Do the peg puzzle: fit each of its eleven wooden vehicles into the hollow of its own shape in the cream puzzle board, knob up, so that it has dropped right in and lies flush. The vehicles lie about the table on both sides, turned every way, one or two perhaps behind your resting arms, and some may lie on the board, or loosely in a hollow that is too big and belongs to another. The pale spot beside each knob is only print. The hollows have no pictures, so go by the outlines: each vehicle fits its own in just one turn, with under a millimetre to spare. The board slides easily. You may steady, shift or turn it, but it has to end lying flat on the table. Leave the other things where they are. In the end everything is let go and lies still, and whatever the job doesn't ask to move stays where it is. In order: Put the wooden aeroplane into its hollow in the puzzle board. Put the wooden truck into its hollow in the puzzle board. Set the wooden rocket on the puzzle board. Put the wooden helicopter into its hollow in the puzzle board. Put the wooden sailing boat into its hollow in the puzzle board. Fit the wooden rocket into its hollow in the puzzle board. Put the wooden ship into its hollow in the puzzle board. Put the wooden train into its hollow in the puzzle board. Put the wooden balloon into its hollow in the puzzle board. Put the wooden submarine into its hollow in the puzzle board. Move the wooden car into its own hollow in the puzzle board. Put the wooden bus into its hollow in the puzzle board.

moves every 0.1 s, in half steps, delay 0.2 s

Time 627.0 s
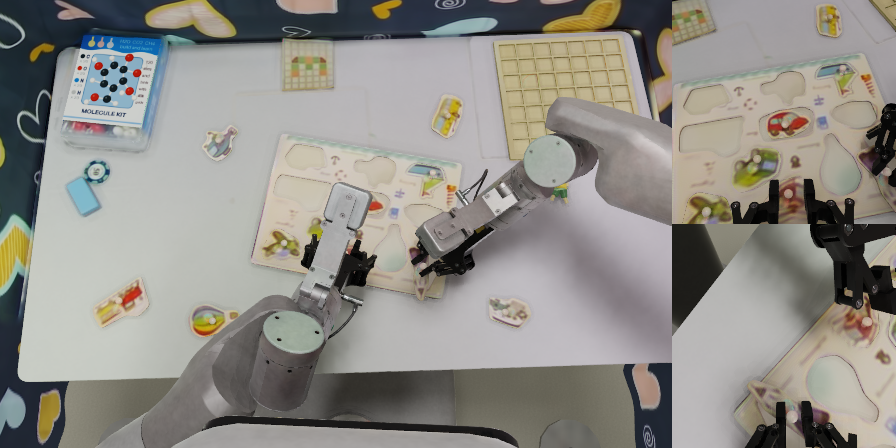C573 R526704297445577467448500586013e604603274 L500690302525573564593500464022e424671221

R500502500500500500495
R500500500500500500495
R500500500500500500495
R500500500500500500495
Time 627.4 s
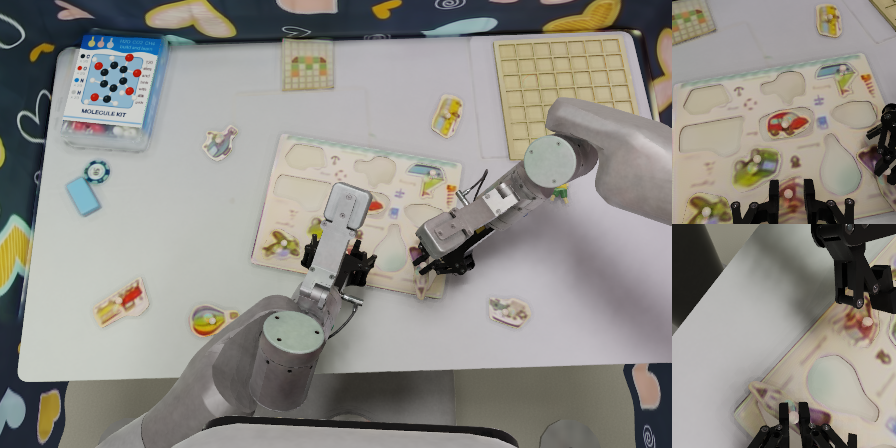C573 R526704297445577467448500586009e604603274 L500690302525573564593500464022e424671221

R500482500500500500490
R500464500
R507454510497512506492
R513452518494522511492
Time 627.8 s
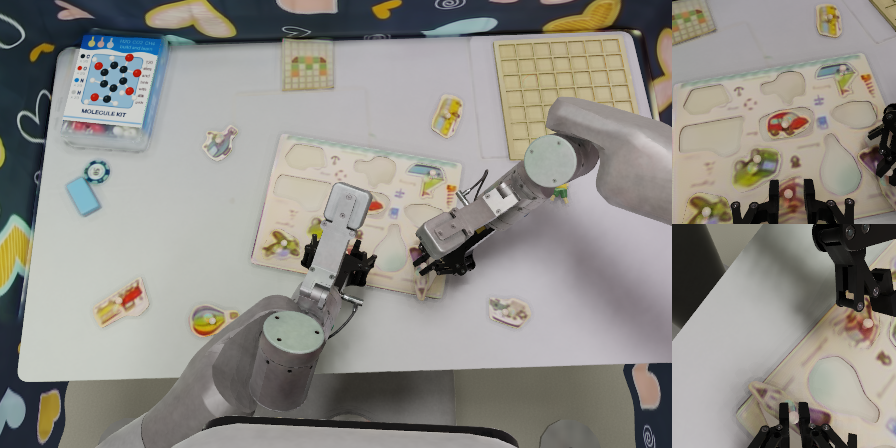C573 R526703296445577466448500585009e605603273 L500690302525573564593500464022e424671221

R520480523496524510492
R517502520497520508492
R513512513496516507492
R510510510497512506492
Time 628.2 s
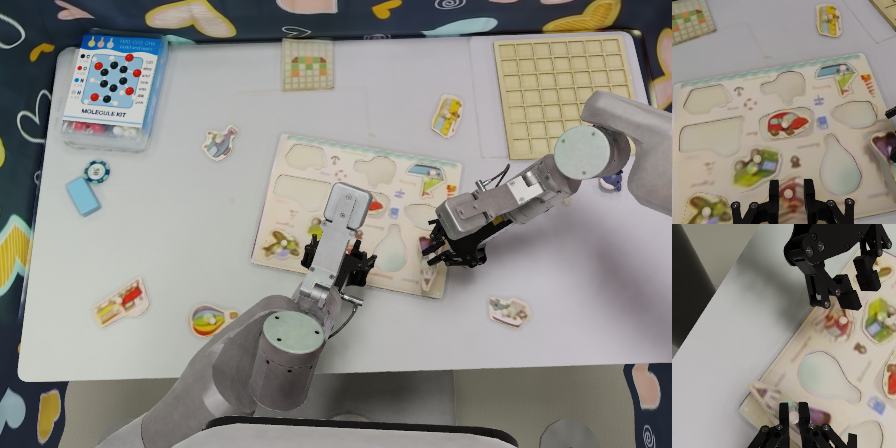C573 R529697299437572472459501591009e610601269 L500690302525573564593500464022e424671221

R504510507500506503492
R500510506
R499512504
R497514503
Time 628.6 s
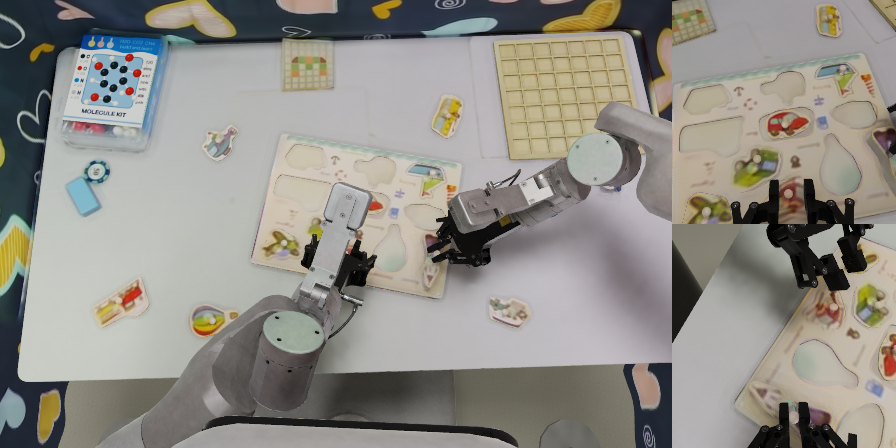C573 R531700300433570475466501594009e611603268 L500690302525573564593500464022e424671221

R499510501
hold
hold
hold
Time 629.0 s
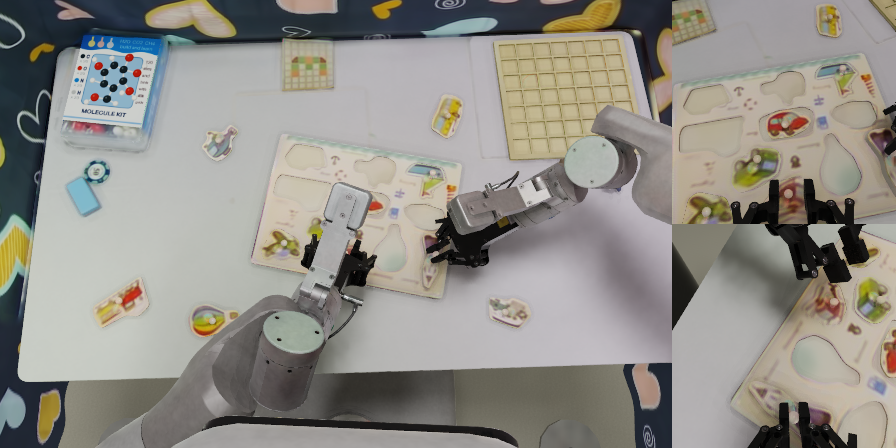C573 R531702301433570475466501594009e610604268 L500690302525573564593500464022e424671221

R497498503
hold
R497504500500500500508
R497508500501500499500
R499510499
R499510499
R501508499
